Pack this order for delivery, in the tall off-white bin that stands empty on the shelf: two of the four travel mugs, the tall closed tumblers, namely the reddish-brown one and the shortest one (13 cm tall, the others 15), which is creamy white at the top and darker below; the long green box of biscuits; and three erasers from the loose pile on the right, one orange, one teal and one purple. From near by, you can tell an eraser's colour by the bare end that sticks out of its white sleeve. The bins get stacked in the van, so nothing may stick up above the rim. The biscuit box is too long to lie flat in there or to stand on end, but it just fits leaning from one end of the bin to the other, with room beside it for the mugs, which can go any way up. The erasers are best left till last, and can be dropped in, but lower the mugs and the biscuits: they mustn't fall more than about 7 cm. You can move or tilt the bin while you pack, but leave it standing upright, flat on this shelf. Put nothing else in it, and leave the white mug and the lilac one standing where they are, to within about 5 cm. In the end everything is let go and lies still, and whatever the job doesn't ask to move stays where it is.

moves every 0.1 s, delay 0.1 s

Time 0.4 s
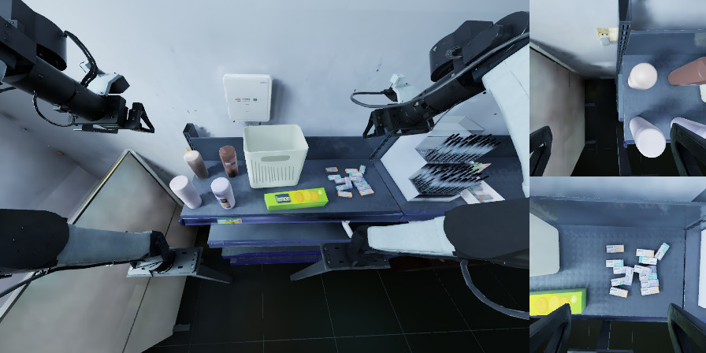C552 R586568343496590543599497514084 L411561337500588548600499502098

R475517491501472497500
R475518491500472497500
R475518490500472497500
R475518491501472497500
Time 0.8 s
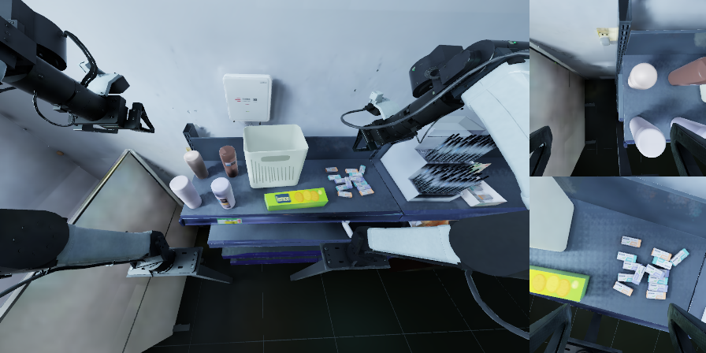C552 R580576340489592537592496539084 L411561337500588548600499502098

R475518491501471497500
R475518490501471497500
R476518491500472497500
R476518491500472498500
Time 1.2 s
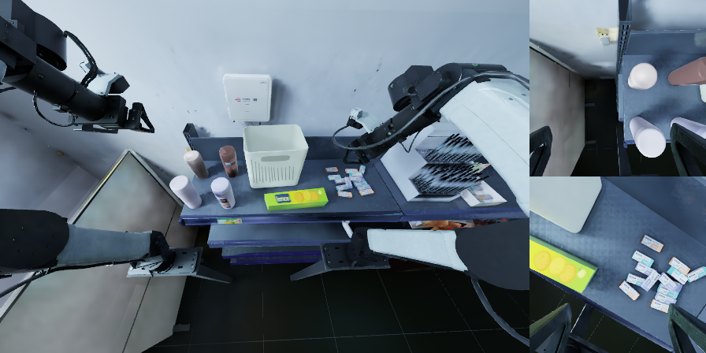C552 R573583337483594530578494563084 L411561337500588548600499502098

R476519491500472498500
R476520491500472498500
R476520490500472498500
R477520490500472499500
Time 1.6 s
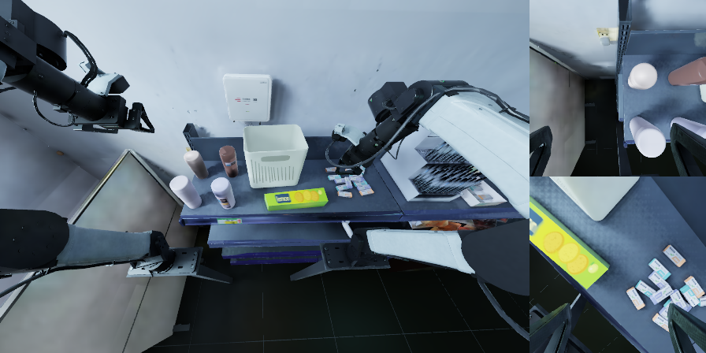C552 R566591333479595521558494581084 L411561337500588548600499502098

R477521490499473499500
R477521491499473499500
R477521491498472498500
R478520490497472498500
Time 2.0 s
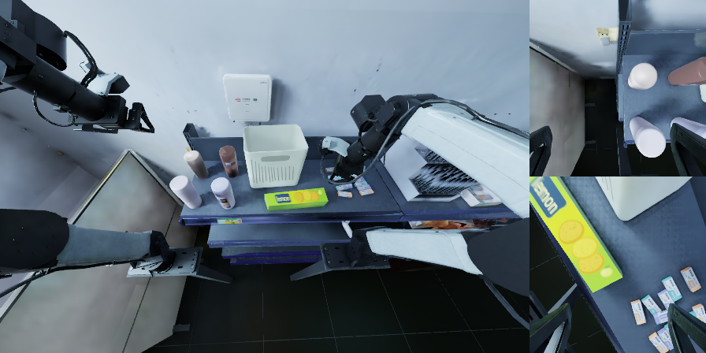C552 R560598330478597513534495594084 L411561337500588548600499502098

R480519490498474499500
R485513494499481500500
R487511494499483500500
R487510495499483500500
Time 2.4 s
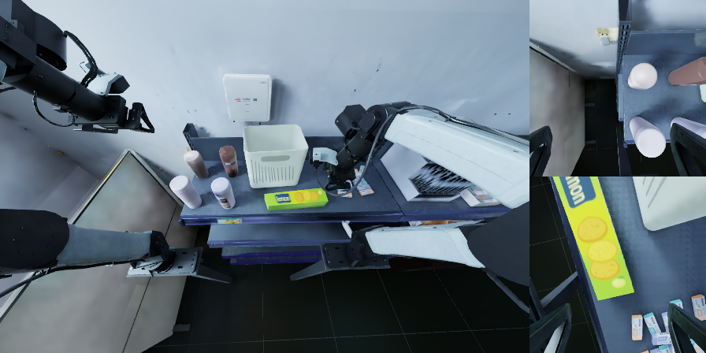C552 R556602328478597506513497599084 L411561337500588548600499502098

R487511494499484500500
R489509495499486501500
R491508495499488501500
R491508496499489501500
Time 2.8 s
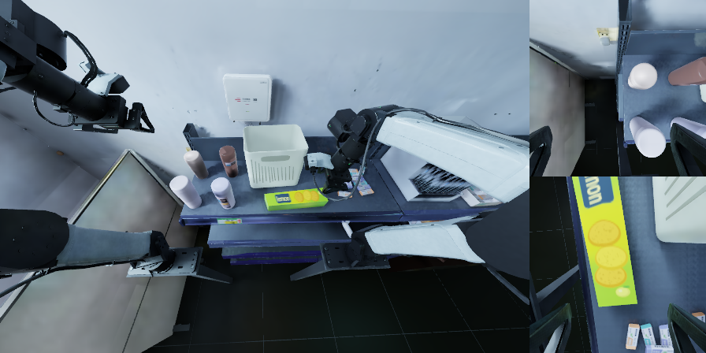C552 R553605326479598501500499600084 L411561337500588548600499502098

R490508496499489501500
R490508495499489501500
R491507495499490501500
R493505497499493501500
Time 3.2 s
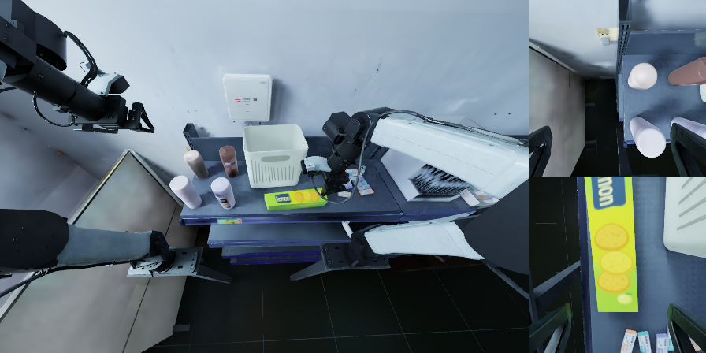C552 R551607325480598498490500600084 L411561337500588548600499502098

R495503498499496501500
R496502499499497501500
R496501499
R496501499
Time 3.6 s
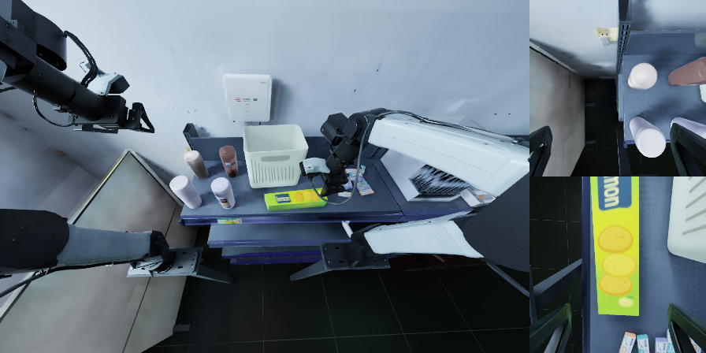C552 R551608325480598497488501599084 L411561337500588548600499502098

R497501500
R497500500
R498500500
hold
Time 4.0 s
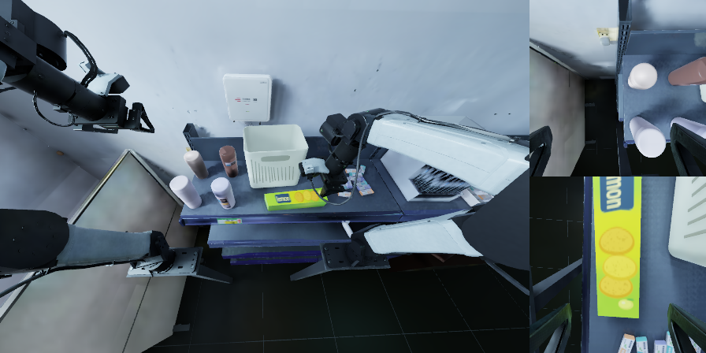C552 R550608324480598496487501599084 L411561337500588548600499502098

hold
hold
hold
R497511499
R494522497501500501500
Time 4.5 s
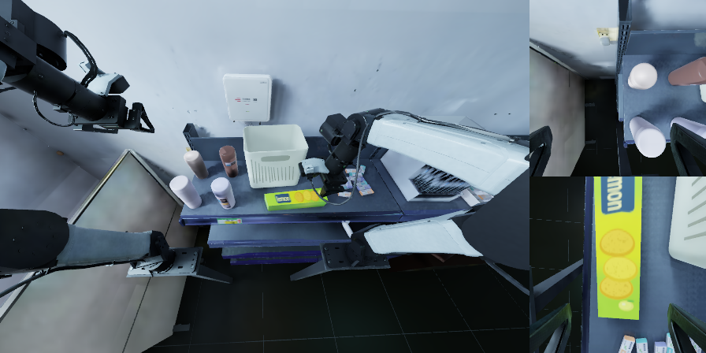C552 R549608325479598498486499599084 L411561337500588548600499502098

R494533493
R495535492
R497525494498503500500
R499522495497503500500
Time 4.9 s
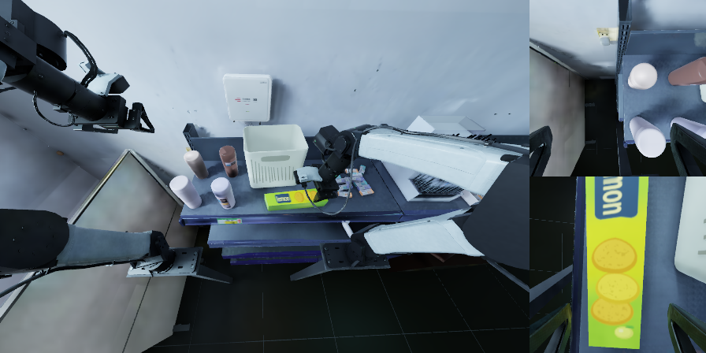C552 R547619324478597498484498599084 L411561337500588548600499502098

R500519497498503500500
R500520497
R501514496
R501512497
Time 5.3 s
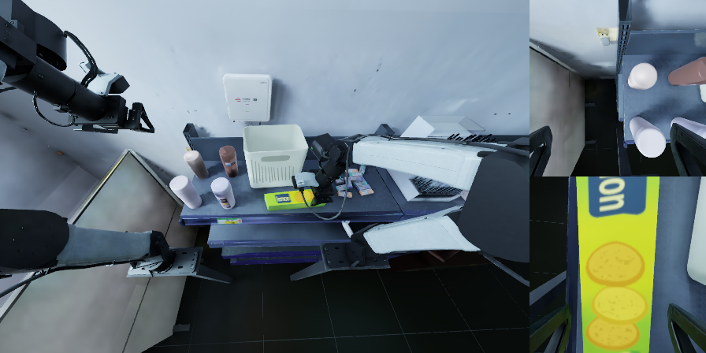C552 R547625324477597498485499599084 L411561337500588548600499502098

R501510498
R501511498
R501511497
R501510498
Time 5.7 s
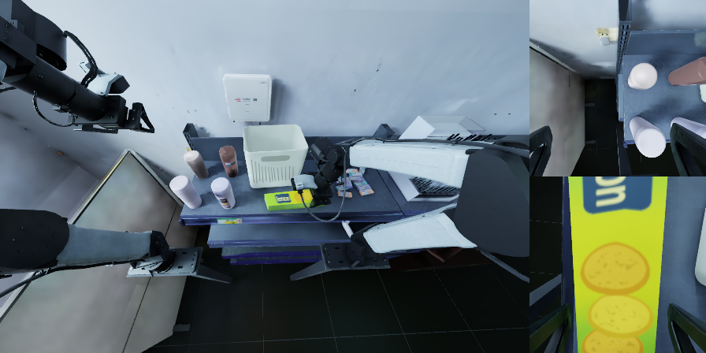C552 R546628324477597498485498599084 L411561337500588548600499502098

R501510498
R501508498
R502505497
R502503497
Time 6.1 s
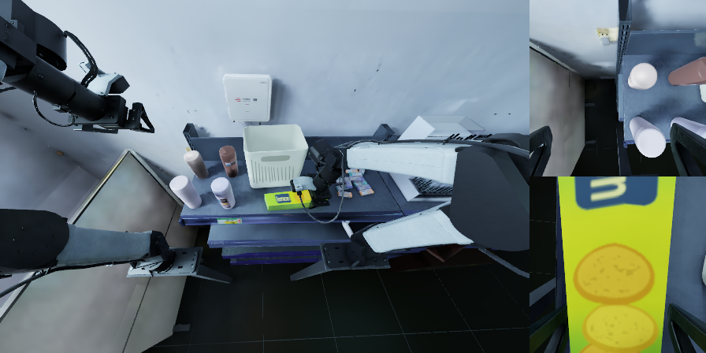C552 R546630324477597498485499599084 L411561337500588548600499502098

R501502498
R501502498
R501502499
R501501499
hold
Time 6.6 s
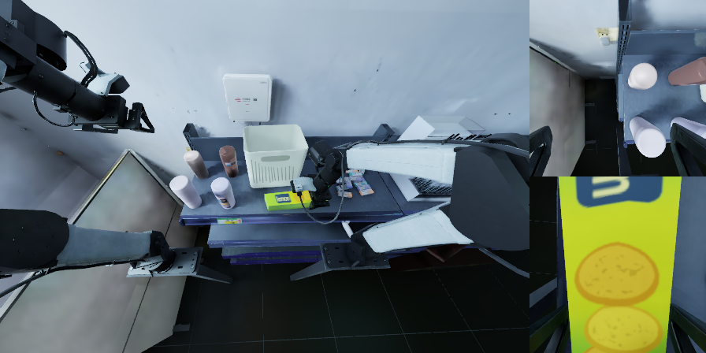C552 R547630324478597497486500599084 L411561337500588548600499502098

hold
R501500500500500500460 L500500500500500500485
R501500499500500500460 L500500500500500500485
R500500500500500500467 L500500500500500500493
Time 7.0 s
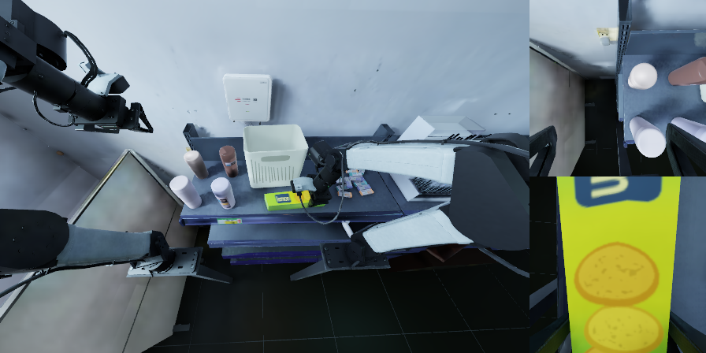C552 R547631324478597497486500599052 L411561337500588548600499502084

R501500499500500500478
R501500499500500500478
R501500499500500500478
R498486503502500501490 L505502498501504499500
R496471507505499502490 L511503496503508498500
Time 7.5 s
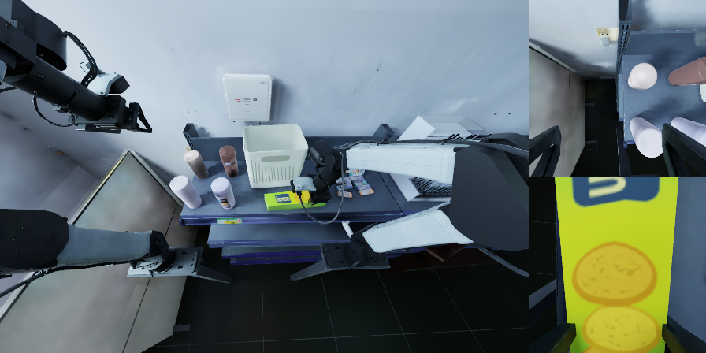C552 R547631324478597497487500599052 L411562337500588547600499502084

R494468510506499503490 L512502496504509497500
R489455513510500503490 L519498493507513496500
R487448511510500503490 L524498492509517495500
R488450509509500502490 L523498492508517495500
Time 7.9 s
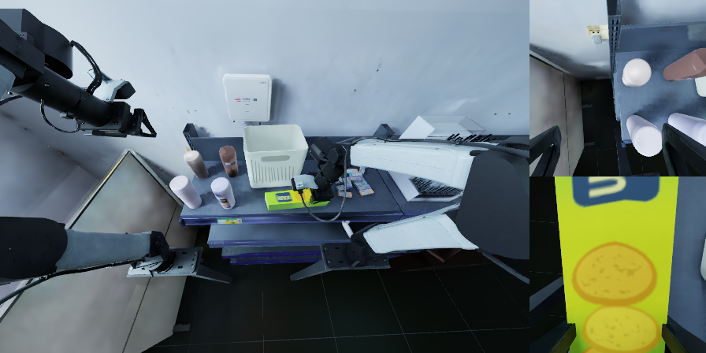C552 R546623322478598496486501599052 L414565336507587549600496493084

R485449511509501503490 L524498492508518495500
R483449508507501502490 L524499493508518495500
R481447506507501503490 L525499492509518495500
R476446506506501503490 L528499491510520494500
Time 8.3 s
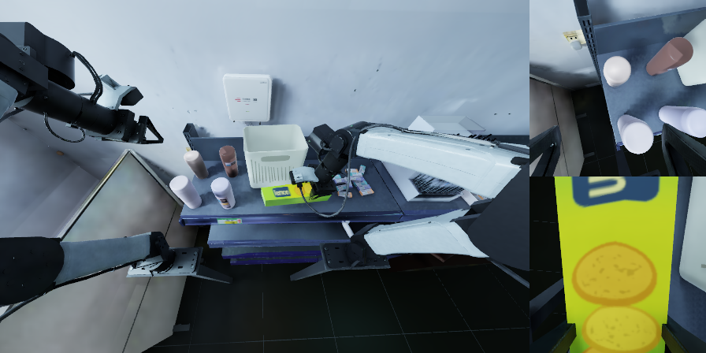C552 R542611321479598497485500599052 L421567334519584551597492477084

R474447505504501502490 L531500490510522493500
R478459506503502502490 L527499492509519494500
R480465505502502501490 L530499491510520494500
R481466501500502501490 L534500489511522493500
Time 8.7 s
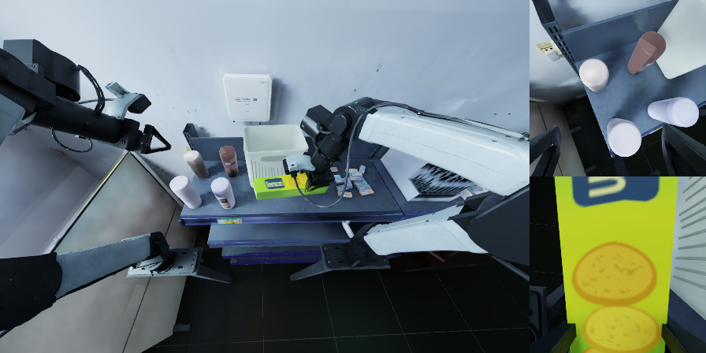C552 R536599320479598496485501599052 L427569332531579552592489461084

R484471503 L540501487511525492500
R489479506503502503490 L544501486512527491500
R495487504503502502490 L545501486512528491500
R495488504503501502490 L546502484512528491500
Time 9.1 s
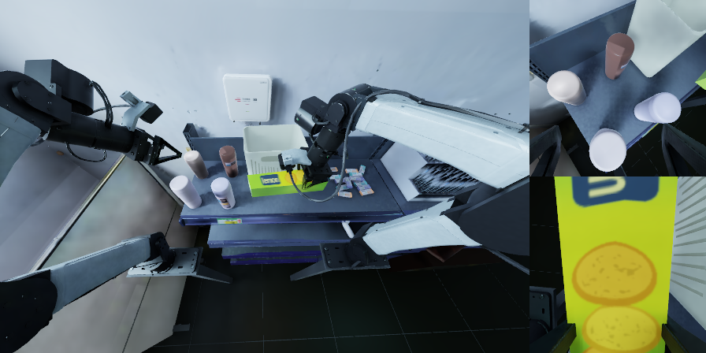C552 R533595320479598495486502599052 L438573329548573549580487441084

R496488504503500502490 L547501483513528490500
R496488504503500502490 L547502482512527490500
R497490504503500502490 L547502481512526490500
R498494502 L548502480511526490500
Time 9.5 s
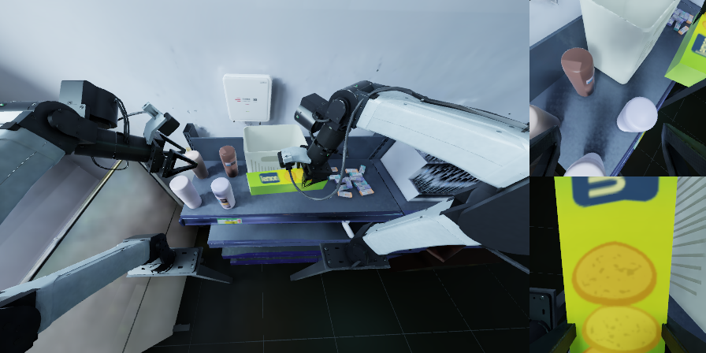C552 R532593321478597497486500599052 L451576326565563542560491421084

R499497501 L547503479510525490500
R500498501 L546503479509525490500
L533501482505518492500
L529501483504515493500
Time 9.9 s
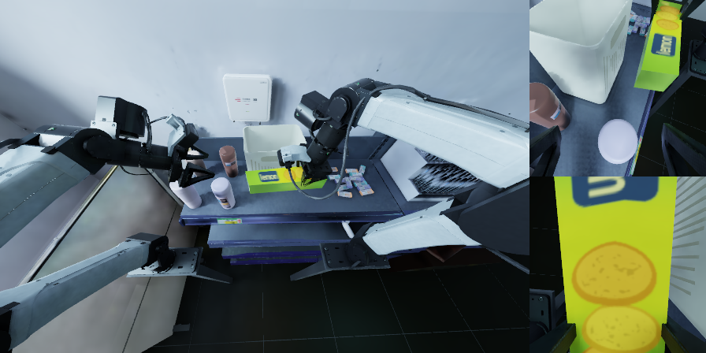C552 R531592321477597497486500599052 L465579322578555531539496408084

L528500485504514493500
L528501484503514493500
L522500486502511494500
L518500487501510495500
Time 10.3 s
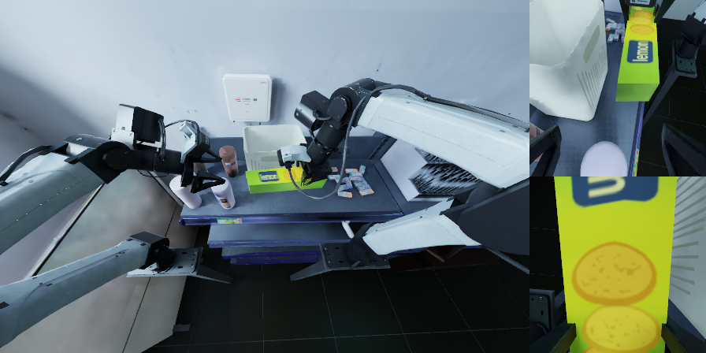C552 R531592321477597497486499599052 L473580320584550524527501404084

L516499488500509495500
L514499490500508496500
L513500491500507496500
L512501491500507496500
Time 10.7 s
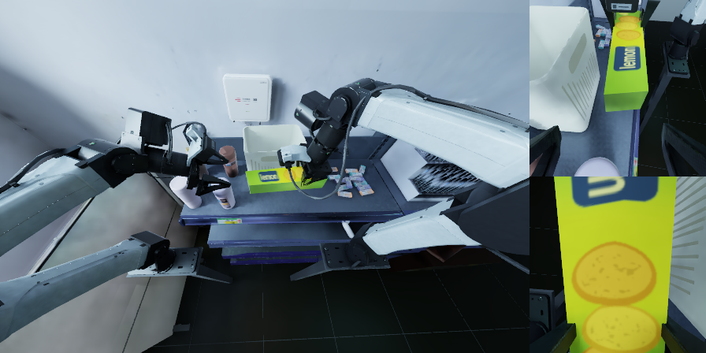C552 R531592321477597497486499599052 L477581318586547520521503402084

L512501491499507496500
L512500491499507497500
L510500492499506497500
L507499493499505497500
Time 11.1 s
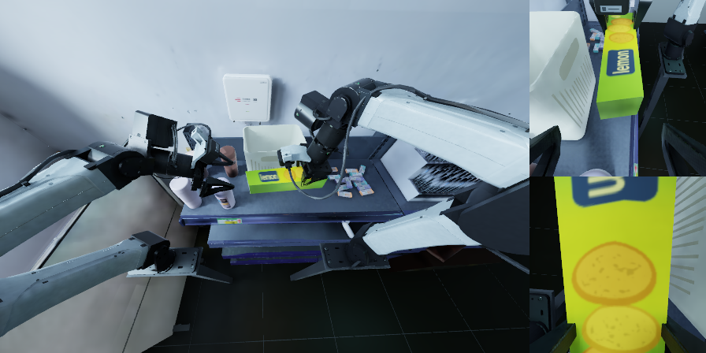C552 R531592321477597497486499599052 L480581317587546516516505401084

L505499493498503497500
L504498494498503498500
L504498494498503498500
L504497494499503498500
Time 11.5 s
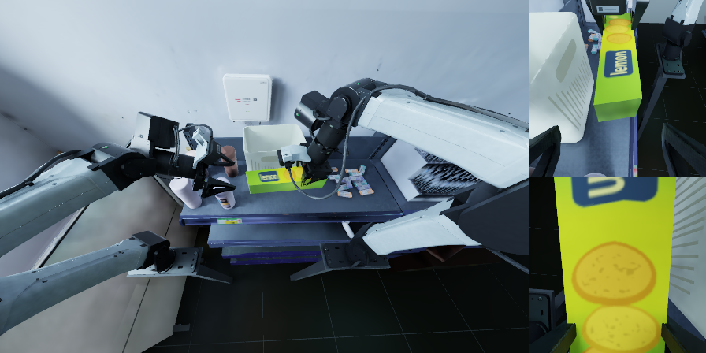C552 R531592321477597497486499599052 L480582317588545516516504401084

L504497494499503498500
L503497495499502498500
L502498497
L501498498
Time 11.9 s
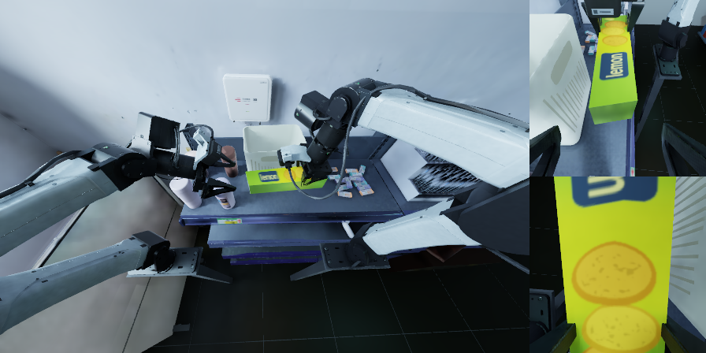C552 R531592321477597497486499599052 L481581316588544514514503401084

hold
hold
hold
hold
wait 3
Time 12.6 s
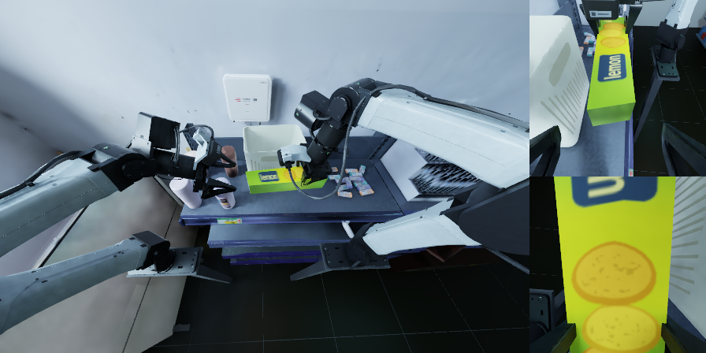C552 R531592321477597498486499599052 L481581316589544513514503401084

hold
hold
L510504502499500502500
L521508503499500503500
L525513505497498504500
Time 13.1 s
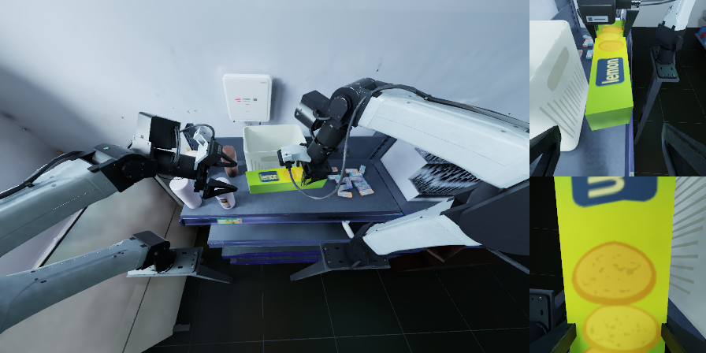C552 R531592321477597498486499599052 L485580315590543511510505401084

L521518508496495505500
L516518510495494505500
L510516510496494505500
L508514509497495504500
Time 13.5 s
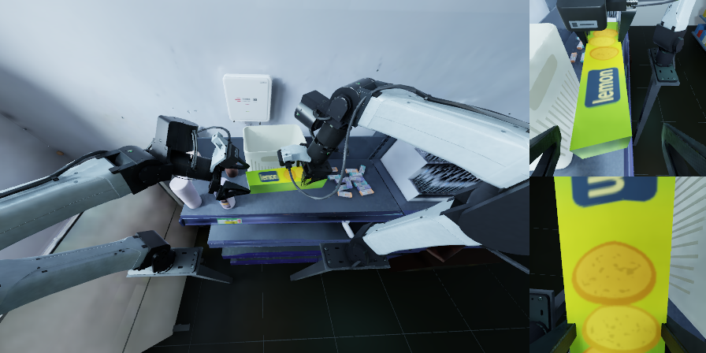C552 R531592321477597498486499599052 L492583315589545511510503401084

L507512508498495503500
L507512507498496503500
L506513507498496503500
L506512507498497503500
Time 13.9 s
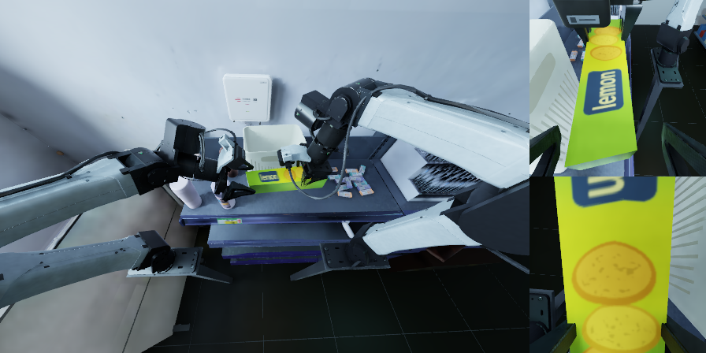C552 R531592321477597498486499599052 L495585316589545512511503401084

L507512507498497503500
L506510507499497503500
L503509506499497503500
L500508506499497503500
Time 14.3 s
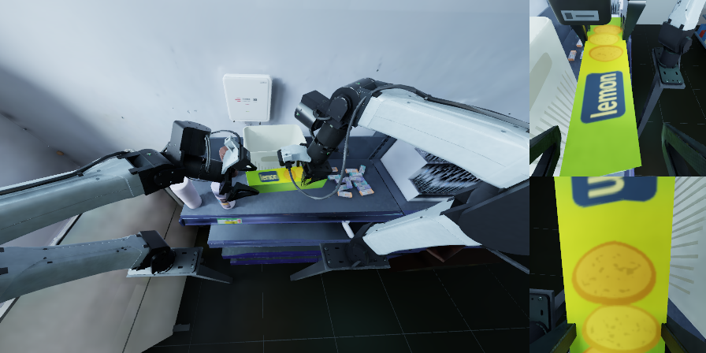C552 R531592321477597498486499599052 L497586316588545511512502401084

L499507506499497503500
L499507506499497503500
L500507506499497502500
L500505505
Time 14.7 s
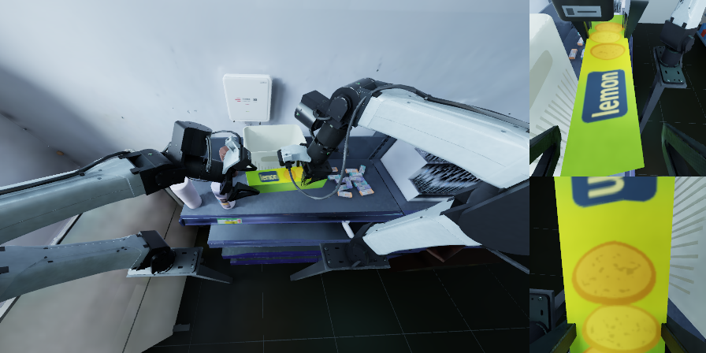C552 R531592321477597498486499599052 L497587317588546512513502401084

L499503503
L499502501
hold
hold
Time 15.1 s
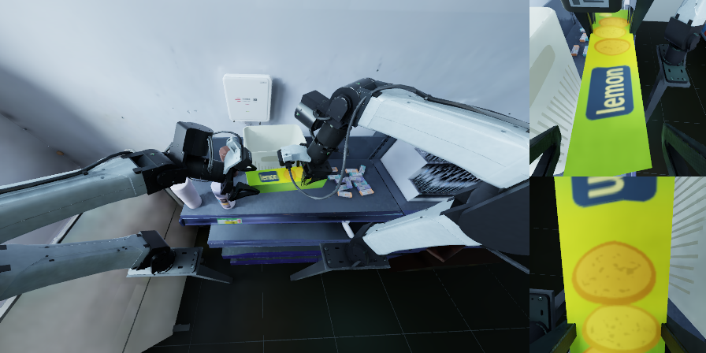C552 R531592321477597498486499599052 L496588318587547513514502401084

L500499500500500500460
L500499500500500500460
L500499500500500500460
L500499500500501500471
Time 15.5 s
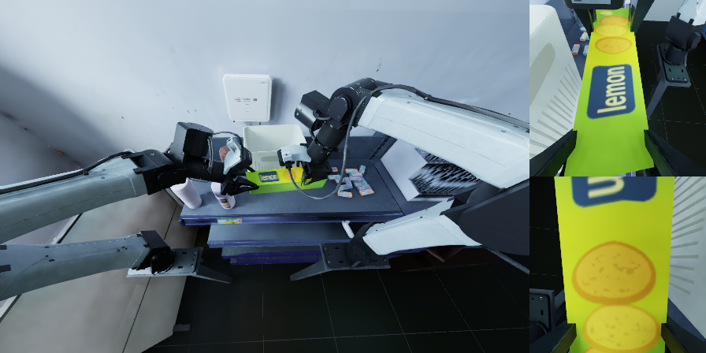C552 R531592321477597497486499599052 L496588318587547514515502401047

L500499500500501500473
L500499500501501500473
L500499500500501500473
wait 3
L501498499
L501498499
L501498500
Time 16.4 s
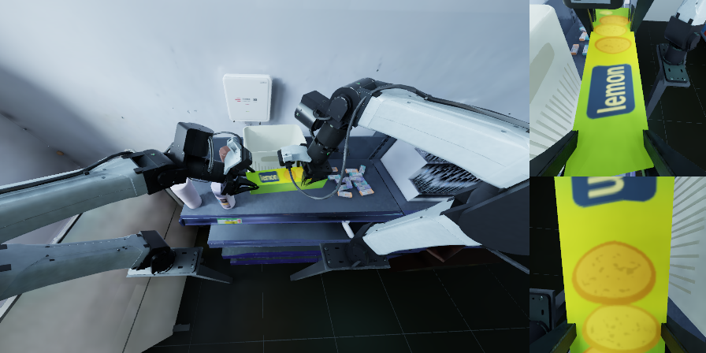C552 R532592321477597497486500599052 L496588318587548513514501401047

hold
L501498500
L501498500
L500498500
L500498500
L500498500
L501498500
L501498500
L500498500
L500498500
L500498500
L501498499
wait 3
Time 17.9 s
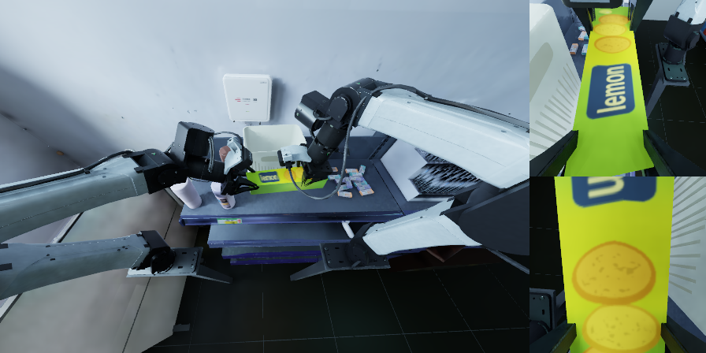C552 R532592321478597497486500599052 L497589318587548513514501401047

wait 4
R500500500500499500533
R500500500500499500533
R500500500500500500523
L500498501
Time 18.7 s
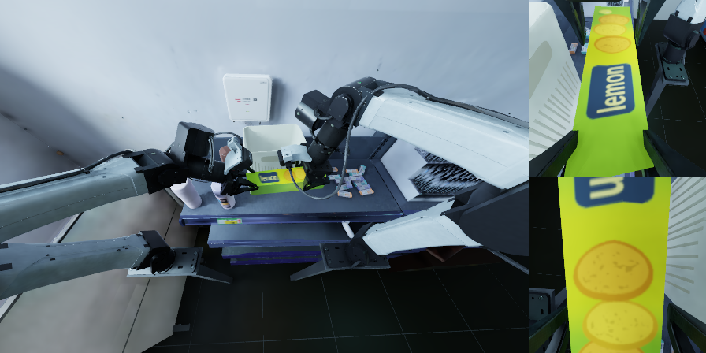C552 R532591321477597498485499599083 L496589317587548512514501401047

L500498501
L500498501
R501487500501505501500 L500498500
R503472501502509502500 L500498500
R503467502504510503500 L500498500
R510469505504516503500 L500498500
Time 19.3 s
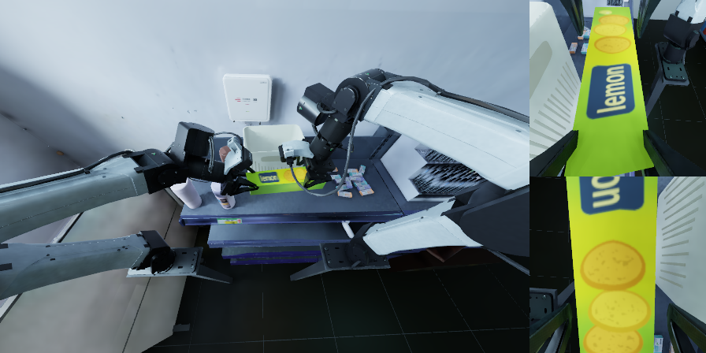C552 R531584321474597501489496599084 L496589317587548512514501401047

R518474507502521502500
R526488511500526501500
R530500513499527500500
R531505512498527500500
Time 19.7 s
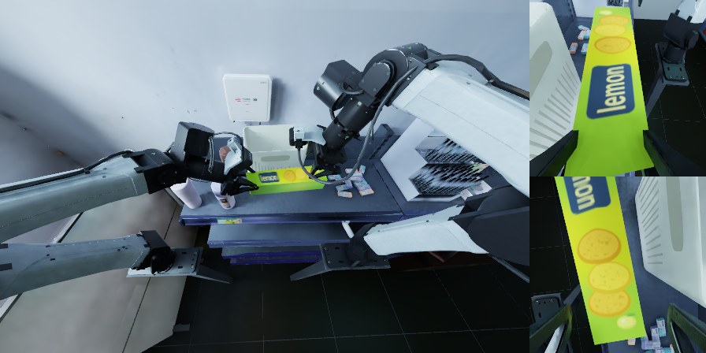C552 R538577324471595510512494599084 L496589317587548512514501401047

R530507510498526499500
R528506510498525500500
R528505511499525500500
R529506512499525501500
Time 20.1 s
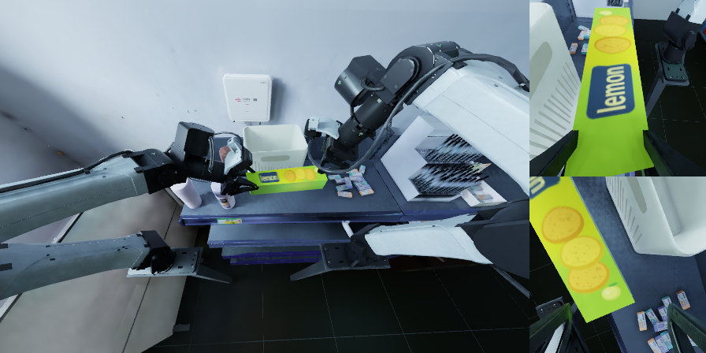C552 R547576327473595517537494593084 L497589317587548512514501401047

R530506512499525501500
R531506512499526501500
R531506512499526501500
R528507510499524501500 L500485503503499501490
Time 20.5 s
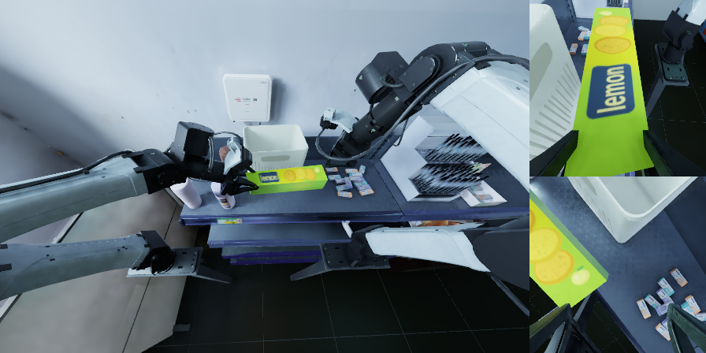C552 R556575331475593526559494580084 L496588317587548512513501401047

R526507508499521501500 L500471506506499503490
R523508507499519501500 L500458509510498504490
R522507507499518501500 L499454512513497505490
R521508507498518500500 L497458511513497508490
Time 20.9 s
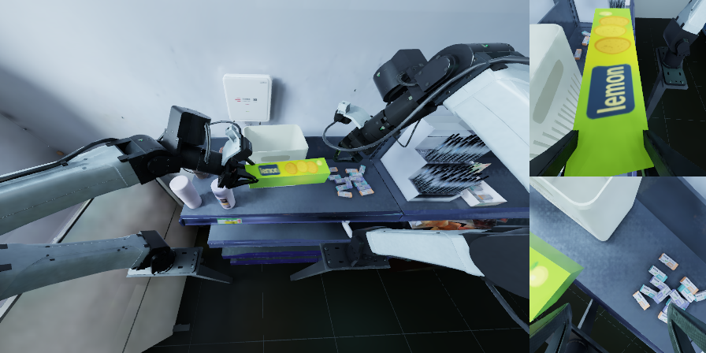C552 R563574334478592532574494567084 L496576319586549515514506401047

R522508507498518500500 L496460512513497510490
R517508506498514500500 L498474512511497509490
R518508506498514500500 L499478515511497510490
R519507506498515501500 L497480516509496513490
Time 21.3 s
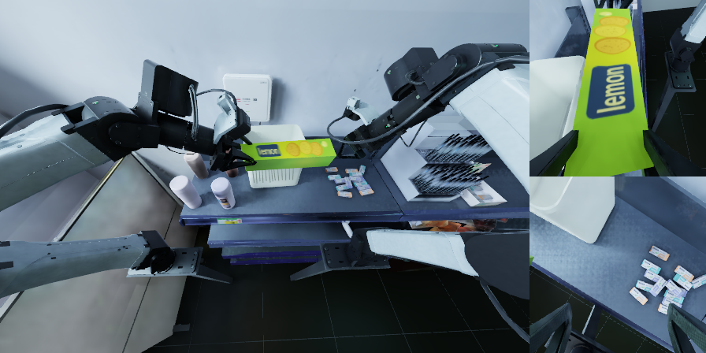C552 R568574336481592535583496556084 L495562320582552522515518403047

R521507507499517501500 L497472518510495513490
R516507505499513500500 L499478517510496510490
R516507505498513500500 L497482523508495511490
R518507505498514501500 L495487530506494514490
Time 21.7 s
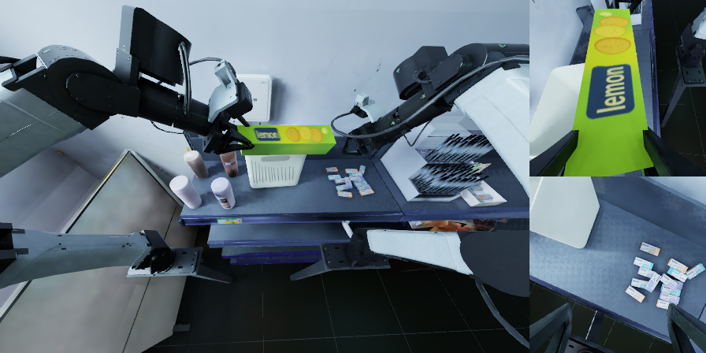C552 R572574338484591538589497545084 L493551323577557529515527405047

R521507507499516501500 L494484539506493516490
R517507507499514501500 L495487535506494514490
R518507506498514501500 L491494541506493515490
R520507507498516501500 L487501545504493517490
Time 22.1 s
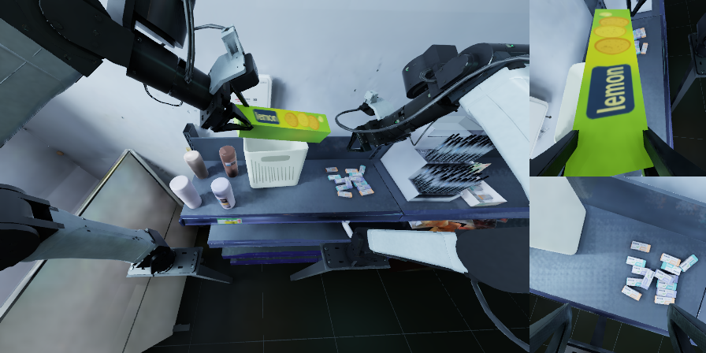C552 R577573340487590542594498533084 L493543330568565533515532406047

R523507509498518501500 L485504552503492519490
R518507508498514500500 L489508541502493515490
R517507508498513500500 L492523533501495516490
R517506508499513501500 L493534523498496517490
